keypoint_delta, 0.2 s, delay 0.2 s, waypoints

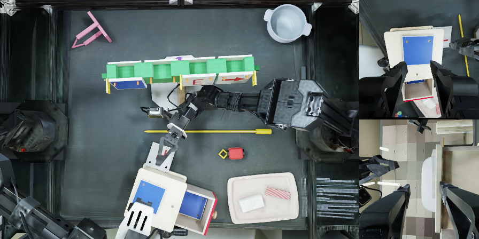R -71 739 -93, -55 -15 -82, -5 99 -15, 36. L -111 648 -205, 4 99 15, 35 -16 92, 35. Camera 862, -1 100 4, 100 1 0

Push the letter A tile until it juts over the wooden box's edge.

R508521515488504506494513504 L495496483495500496497499505
